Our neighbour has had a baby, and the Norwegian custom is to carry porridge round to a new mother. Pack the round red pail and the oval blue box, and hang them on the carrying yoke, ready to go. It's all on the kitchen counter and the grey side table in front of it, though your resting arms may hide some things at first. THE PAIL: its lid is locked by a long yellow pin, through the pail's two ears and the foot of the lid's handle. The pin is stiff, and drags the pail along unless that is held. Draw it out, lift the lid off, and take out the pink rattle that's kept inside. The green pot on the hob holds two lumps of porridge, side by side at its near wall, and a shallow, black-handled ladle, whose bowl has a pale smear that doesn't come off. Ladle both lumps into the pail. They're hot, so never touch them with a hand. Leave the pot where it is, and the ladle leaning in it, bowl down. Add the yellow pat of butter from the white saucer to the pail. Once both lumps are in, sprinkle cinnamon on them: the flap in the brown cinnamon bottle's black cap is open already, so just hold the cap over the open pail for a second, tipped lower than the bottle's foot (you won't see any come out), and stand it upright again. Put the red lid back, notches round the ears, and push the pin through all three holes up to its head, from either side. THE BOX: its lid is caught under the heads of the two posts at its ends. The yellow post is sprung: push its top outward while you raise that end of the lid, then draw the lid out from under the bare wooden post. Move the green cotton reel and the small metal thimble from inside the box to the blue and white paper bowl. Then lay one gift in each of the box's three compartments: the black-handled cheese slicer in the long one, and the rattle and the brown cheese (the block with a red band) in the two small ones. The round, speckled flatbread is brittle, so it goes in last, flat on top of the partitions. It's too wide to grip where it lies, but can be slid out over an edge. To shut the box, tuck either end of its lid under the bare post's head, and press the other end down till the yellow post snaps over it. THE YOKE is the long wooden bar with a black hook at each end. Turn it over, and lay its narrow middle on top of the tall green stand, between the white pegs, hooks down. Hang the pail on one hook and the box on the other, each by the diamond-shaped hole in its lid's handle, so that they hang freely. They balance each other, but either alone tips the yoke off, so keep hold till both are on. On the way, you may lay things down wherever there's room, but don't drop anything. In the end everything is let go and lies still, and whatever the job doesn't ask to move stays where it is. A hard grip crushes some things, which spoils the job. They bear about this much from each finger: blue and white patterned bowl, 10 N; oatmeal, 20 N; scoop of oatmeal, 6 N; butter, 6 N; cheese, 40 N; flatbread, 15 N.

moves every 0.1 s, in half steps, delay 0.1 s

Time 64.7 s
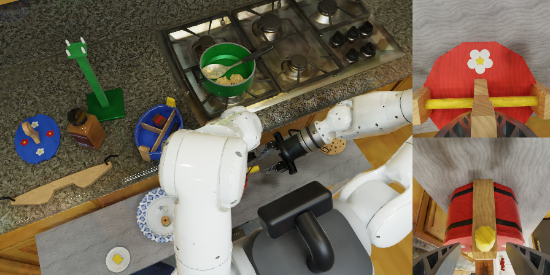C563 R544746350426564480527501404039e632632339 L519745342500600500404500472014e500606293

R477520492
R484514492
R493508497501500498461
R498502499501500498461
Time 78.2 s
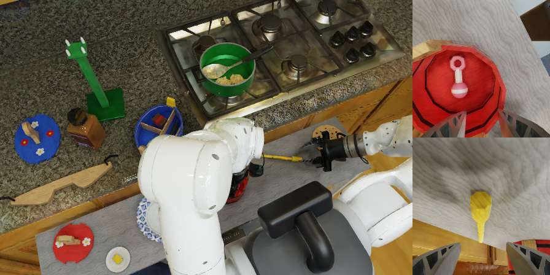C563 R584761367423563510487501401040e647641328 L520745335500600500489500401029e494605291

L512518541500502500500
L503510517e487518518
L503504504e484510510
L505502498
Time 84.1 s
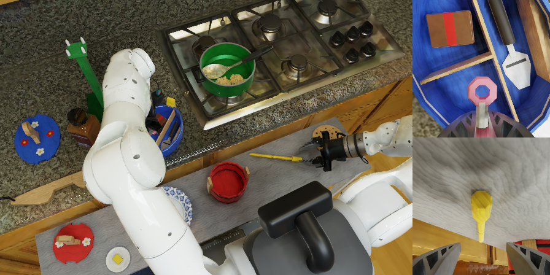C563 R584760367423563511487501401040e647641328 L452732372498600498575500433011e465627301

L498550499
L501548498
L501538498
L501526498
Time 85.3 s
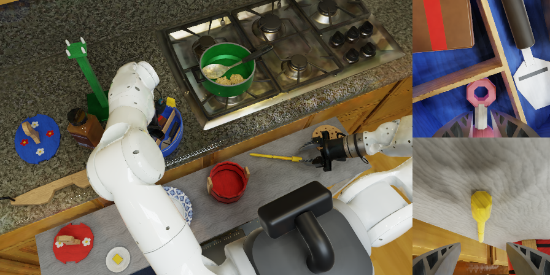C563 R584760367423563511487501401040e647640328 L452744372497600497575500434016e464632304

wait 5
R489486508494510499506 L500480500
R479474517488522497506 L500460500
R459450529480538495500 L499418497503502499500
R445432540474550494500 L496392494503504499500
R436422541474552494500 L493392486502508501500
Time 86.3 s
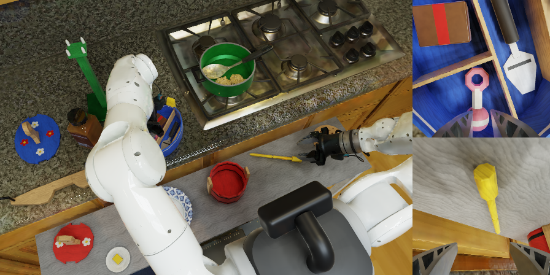C563 R580754372429567520465490407045e643633327 L452733370498600497574499433016e465627301

R435422540472552493500 L491408478502512501500
R433422539472552493500 L486430445501526498524
R431418543475552492500e464444474 L480444417501538498524
R430418544477554493500e466456484 L475464389499550497514
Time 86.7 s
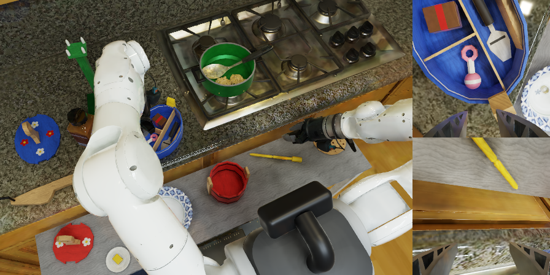C563 R568740382444577531429474435045e637619321 L449717363497600498564500423032e465616291

R430422544477552493500 L477476376499556497500
R425424546479554497500 L477488367499558497500
R425426551483556499500 L478494370501558498500
R426430549485556499500 L478498370500558496500
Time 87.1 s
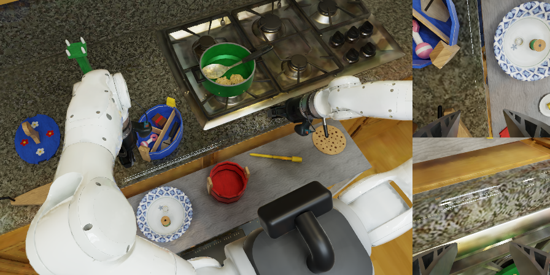C563 R556725391462585537408468477045e629612322 L443713338497600499527499404040e459608267

R426430553487558498500 L478500368500558496500
R425434555489558499500e389462529 L476500369499556497500
R422436556493560501500 L478502370500558496500
R426440558496560500500 L478516374502556496500
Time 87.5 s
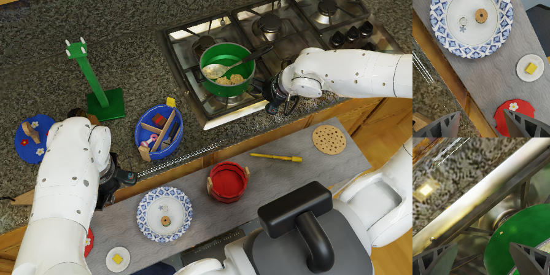C563 R542712401479589540408468524045e611606328 L436713312498600499484498401040e454610240

R424444557497560501500 L479532377502554496500
R422446556499562502500 L485560391500548496500e510556394
R421448555499564502500 L487582405500542496500e511554417
R427450552499560502500 L498590430500530496500
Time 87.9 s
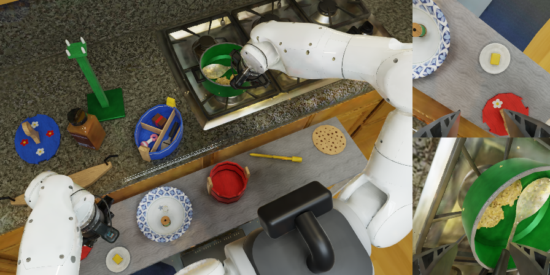C563 R529701412499590543430469564045e588606333 L430721288498600499448498415040e453622216

R430454549501554503500 L504590455501518494500
R450466536501538503500 L507568477500510496500
R464478525501524503500 L509544486
R485492513499512502500 L505520498
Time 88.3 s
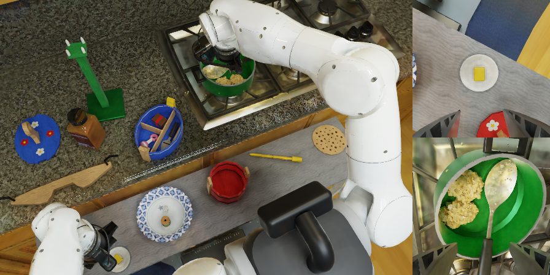C563 R518693420512591540455468584045e568612337 L429737280500600499438499422040e451630209

R493498506 L506506501
L503500504
hold
hold
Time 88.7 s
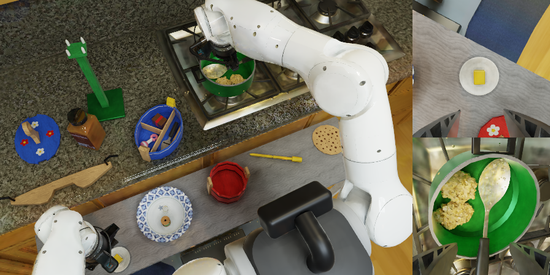C563 R517692421512591540458468585045e564614338 L430738279500600499438499422040e451631209

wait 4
R515510511506506492493
R530518521511510485493
R558536541518516471500
R580548556525524461500
R578552555525524461500
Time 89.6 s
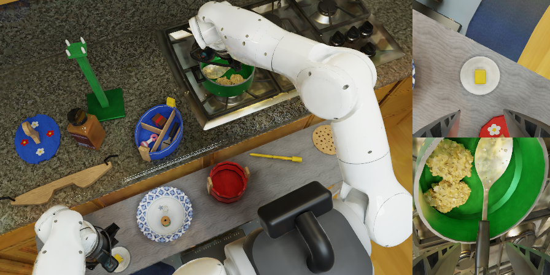C563 R526697428529584547462465586039e559618338 L430738280500600499438499422040e451631209

R569544550523520465500
R550530539516514475500
R533522524510510483500
R515506514508504493500
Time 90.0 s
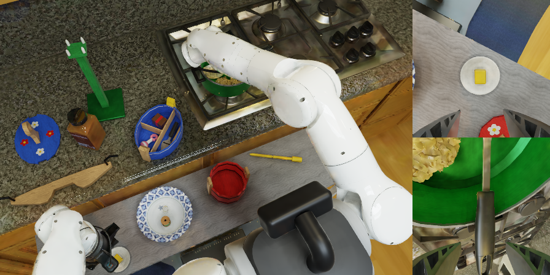C563 R538705436552568552465462586039e549630341 L430738280500600499438499422040e451631209

R505502504
hold
hold
hold
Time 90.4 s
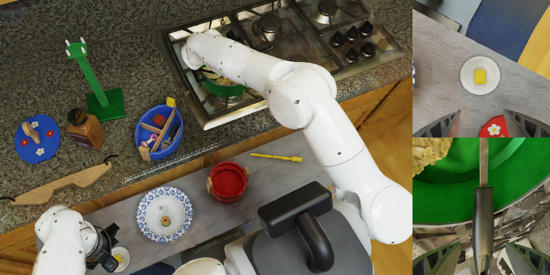C563 R539706437554566553465460585039e548632342 L430738280500600499438499422040e451631209

R506506507
R513516515
R523530522
R529534527498502499500
R525528521
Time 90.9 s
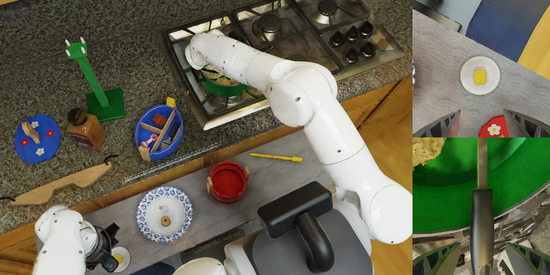C563 R542710441554566553465460585039e550633344 L430738280500600499438499422040e451631209

R519518516
R509508509500500500472
R505502504500500500472
R499500502500500500484
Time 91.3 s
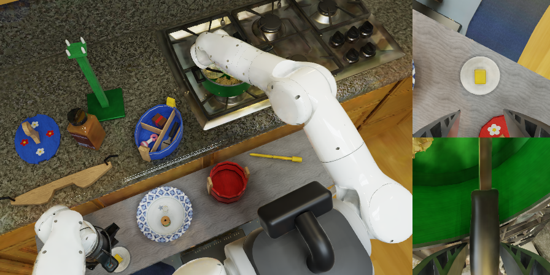C563 R545713443554566552466461586025e551636346 L430738280500600499438499422040e451631209

R499500502501500498488
R499500502501500498488
R499500502500500500488
hold
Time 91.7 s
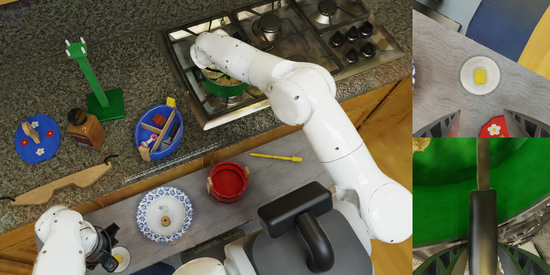C563 R545713443554566552466461586023e551636346 L430738280500600499438499422040e451631209

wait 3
R508486502
R514472502
R514444502503498499490
R510426502
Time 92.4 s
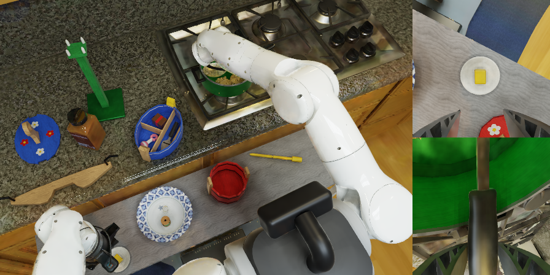C563 R546709443554566552466461585023e552634346 L430738280500600499438499422040e451631209

R498412514505484494490
R486406529509468486490
R477414534510458483490
R473426534513454482490
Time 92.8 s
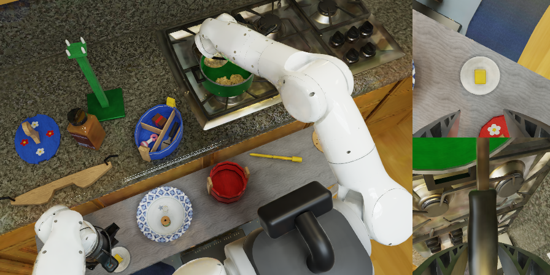C563 R544690449547558566446460574023e555623340 L430738280500600499438499422040e451631209

R472440531511452481490
R472448531512452479490
R474458532512454479490e519464474
R476464531511452481490
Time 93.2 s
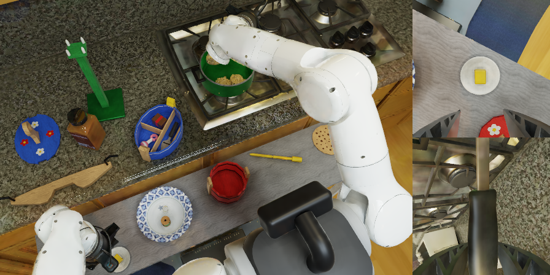C563 R537680456530547583421463549023e559615336 L430738280500600499438499422040e451631209

R480468533512452479490
R480474533512454479490
R480482533511456481490
R483484532510460483490
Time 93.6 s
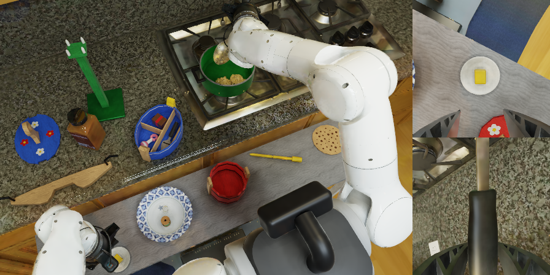C563 R530674463504537593405473514023e564611333 L430738280500600499438499422040e451631209

R492490523508472488490
R497494516506482492490
R500498509503490495490
R505500503
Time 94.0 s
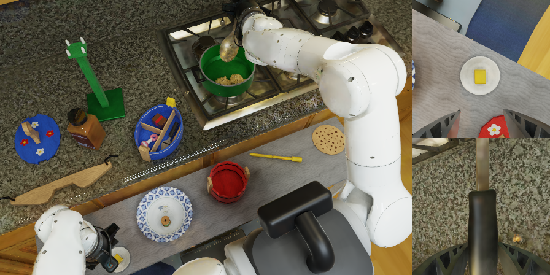C563 R527672467488532594402481494023e567610335 L430738280500600499438499422040e451631209

R504498502
hold
hold
R502496501
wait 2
R502516501503502499490
R501536503505502498490
R500562500505500498490
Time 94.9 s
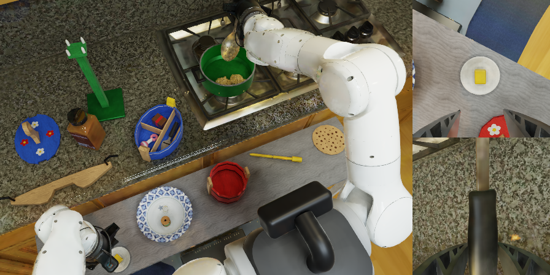C563 R528673468488530595402482493023e567611336 L430738280500600499438499422040e451631209

R500570500507500499490
R501566498505502498490
R499560497
R497546496
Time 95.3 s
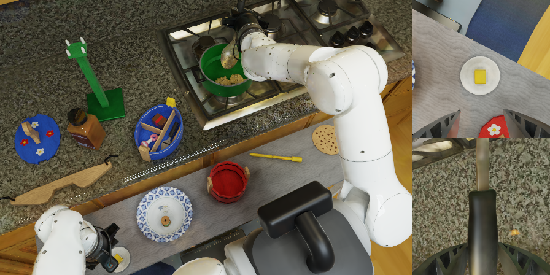C563 R528685468489526596402483493023e564617340 L430738280500600499438499422040e451631209

R497540496
R493528488
R489522477
R486512469
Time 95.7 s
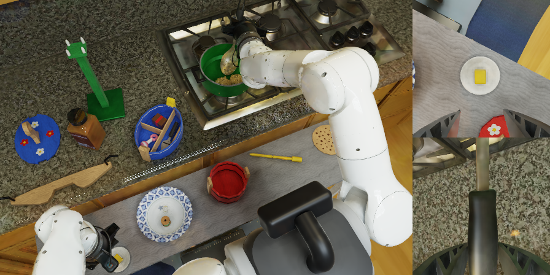C563 R528691467489526596402483494023e563620342 L430738280500600499438499422040e451632209

R487506467
R487502467
R488502465
R488504465
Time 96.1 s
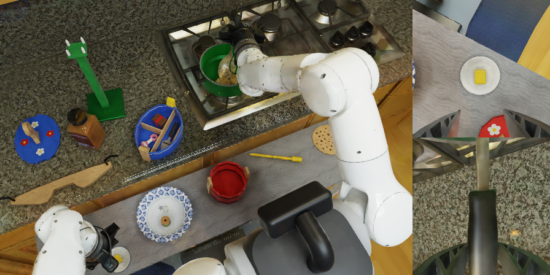C563 R525692460489526596402483494023e561618340 L430738280500600499438499422040e451632209

R487502467
R489502468
R489502466
R490504469497500501490e488488479
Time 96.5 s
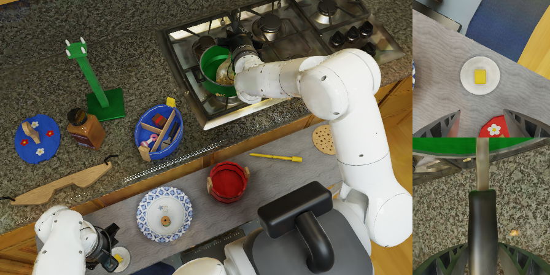C563 R524693455489526596402483494023e560616337 L430738280500600499438499422040e451632209

R489506472495498502490e490488480
R494510493488498503490
R503514512482500505490
R509512524481502507490
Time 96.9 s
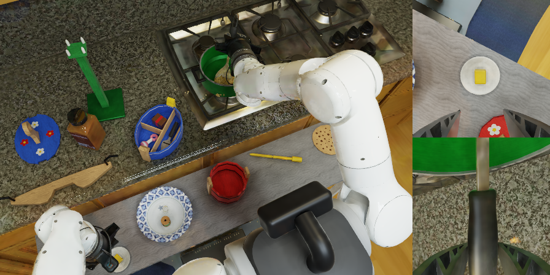C563 R522695451488532594402481494023e560614335 L430738280500600499438499422040e451632209

R510512525481502507490
R509516527479500508490
R509520527476500509490
R510520529476502509490
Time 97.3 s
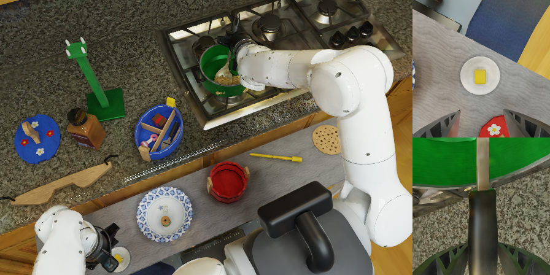C563 R524699456486546588403476497023e565614338 L430738280500600499438499422040e451632209

R510522531473502509490
R510518531473502509490
R512508535473502509490
R510480531476500509490
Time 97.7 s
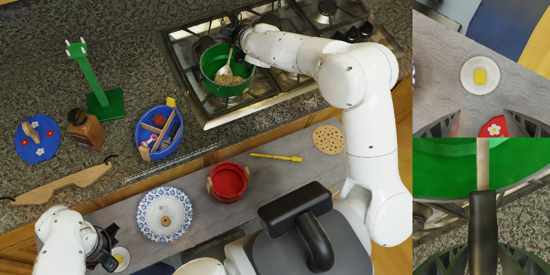C563 R526704461483562577404471503023e570617343 L430738280500600499438499422040e451632209

R508454530480502508490
R501448525485502508490
R500458520488500507490
R499478511494500504490
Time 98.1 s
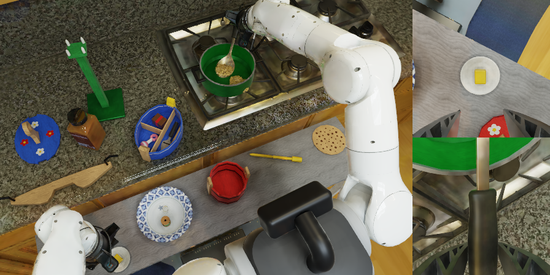C563 R527697466481572567406467508023e574620347 L430738280500600499438499422040e451632209

R497492505
R495504497
R495504497
R495502497
R495502497
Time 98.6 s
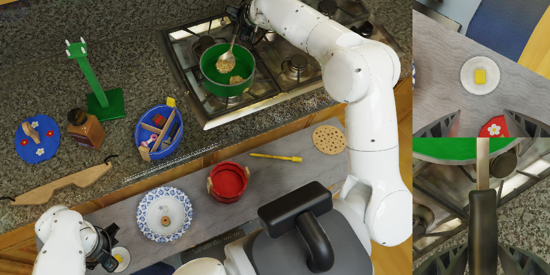C563 R528695467480572566406466509023e575621348 L430738280500600499438499422040e451632209

hold
hold
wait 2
R499486484500496500490
R495472469500490500490
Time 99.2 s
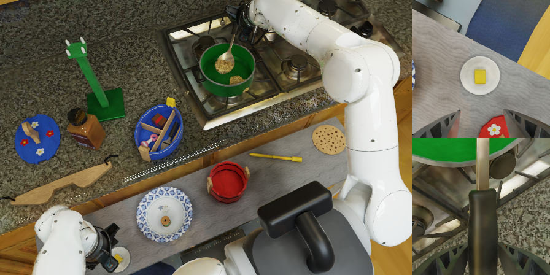C563 R527695466480573566406466509023e575620347 L430738280500600499438499422040e451632209

R492446447500484500490
R492432432500480500490
R491424425500478500490
R493426426500480500490
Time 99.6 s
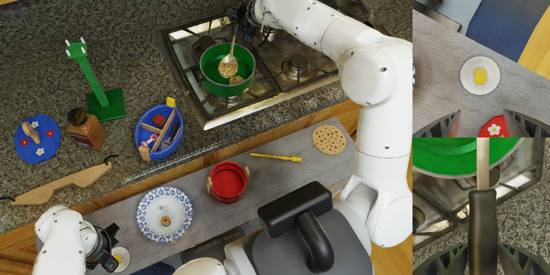C563 R525684455472573563406466497023e580611339 L430738280500600499438499422040e451632209

R492428423500480500490
R489426422500478500490
R483430419499474502490
R482434416501472503490
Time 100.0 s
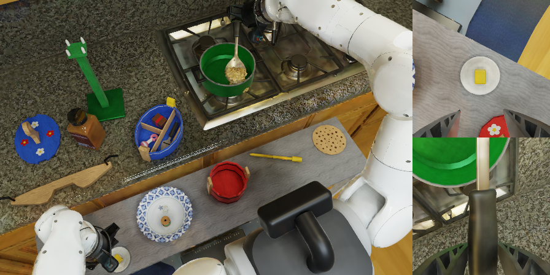C563 R522670439463573557407467482023e587602328 L430738280500600499438499422040e451632209

R479444413500472500490
R475450408500470500490e534480452
R469456406499466502490
R470464404500464500490
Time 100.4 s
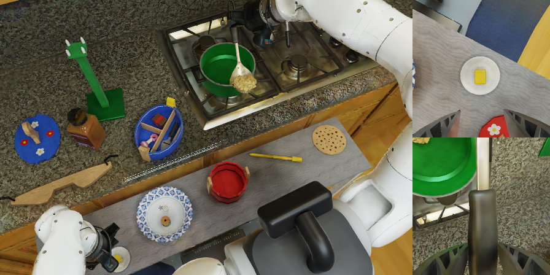C563 R518660421452573548413467463023e595598319 L430738280500600499438499422040e451632209

R465474401500462500490
R459482399499462502490
R459490399499460502490
R458494398499458502490
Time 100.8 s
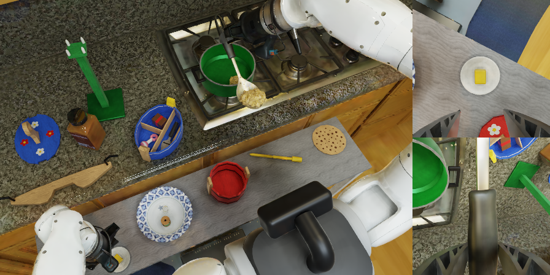C563 R510655401441574533426467441023e603597315 L430738280500600499438499422040e451632209

R457500400497458501490
R457504400498458499490
R455518403498460499490
R454530405497460501490
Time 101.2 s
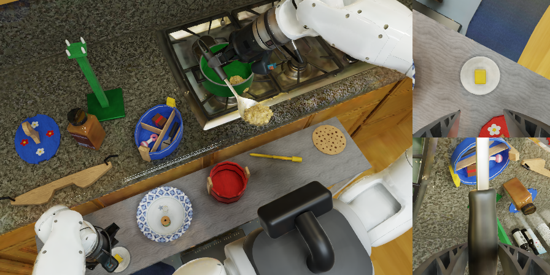C563 R502656382434574514447468422023e608599317 L430738280500600499438499422040e451632209

R456548415497462501490
R459560423497464501490e482506525
R463578434498468499490e472504527
R469590448499472497490
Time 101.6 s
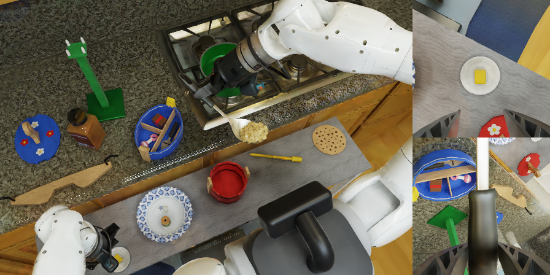C563 R493666365432573496469467411023e607602323 L430738280500600499438499422040e451632209

R473598459498476499490
R474600466498480499490
R478604472497482496490
R478602472496482498490
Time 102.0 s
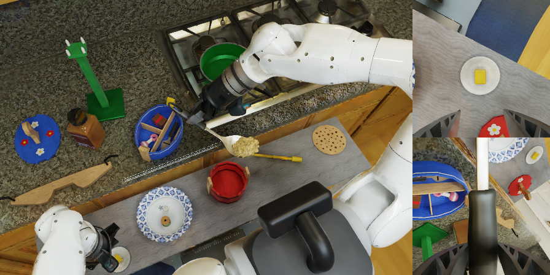C563 R487685358434574485484467407023e601605332 L430738280500600499438499422040e451632209

R477602474498484499490
R477604474498484499490
R477604474499482497490
R479602474498482499490
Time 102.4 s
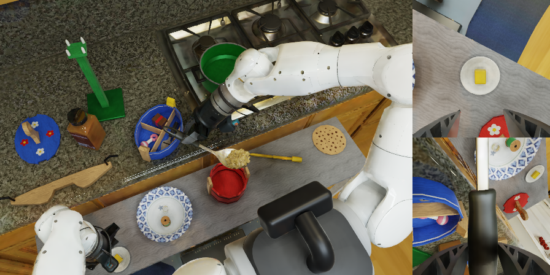C563 R482706353437574477495467406023e591612341 L430738280500600499438499422040e451632209

R478596476498484499490
R479592479498486499490e439544531
R483566485498490499490
R493548492499492497490
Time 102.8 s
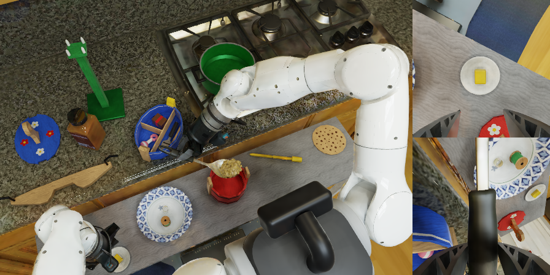C563 R477724349440574470506467406023e580620348 L430738280500600499438499422040e451632209

R496522498
R500508500
hold
hold
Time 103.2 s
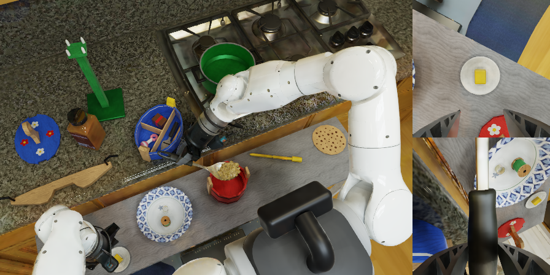C563 R477728348441574468508466406023e578623350 L430738280500600499438499422040e451632209

R509498500502500510490
R516494499502500519490
R528494498501502525490
R528490498502502528490
R531492495502502528490
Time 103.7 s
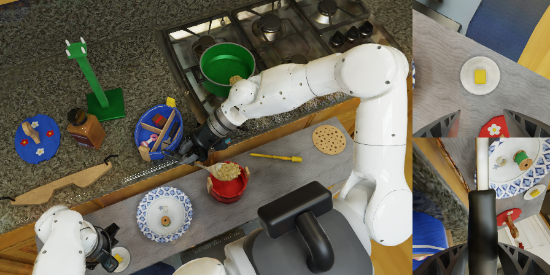C563 R479727348430565470513470405023e585624352 L430738280500600499438499422040e451632209

R529492494502500529490
R532494493500500529490
R533494496500502529490
R533494496502502529490
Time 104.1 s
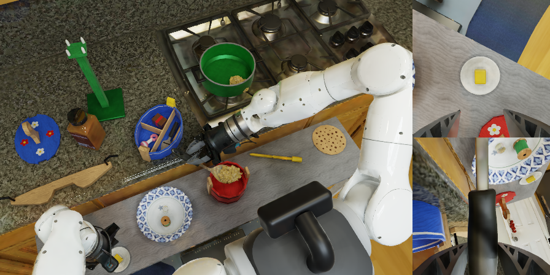C563 R485724347418549471520476405023e596628354 L430738280500600499438499422040e451632209

R534496494502502528490
R534496494501502527490
R536494495500502529490
R532496498501502527490
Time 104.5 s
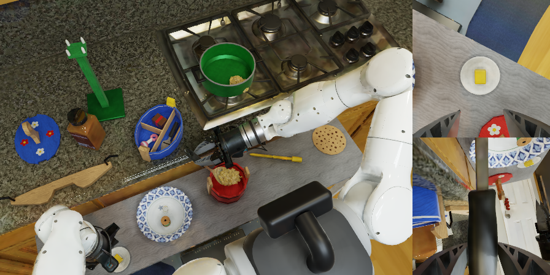C563 R491722346409531472524484404023e604635356 L430738280500600499438499422040e451632209

R529498498500502522490
R527498499501502521490
R524498500501502521490
R524498500502502519490e550556497
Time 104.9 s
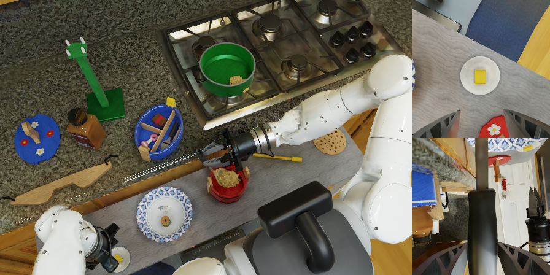C563 R497721345405515472526489404023e610643358 L430738280500600499438499422040e451632209

R524496500502502519490e559560493
R519486507500504518490
R514484502500502518490
R516486499501500516490e536542489
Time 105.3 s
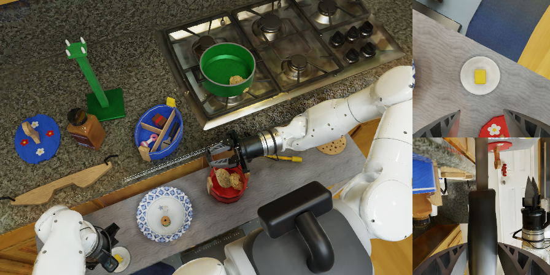C563 R502719345404503473527494404023e618652357 L430738280500600499438499422040e451632209

R518488500502500514490e543546485
R508478506501502512490
R498472504499502506490
R486462502499500497490e534500481
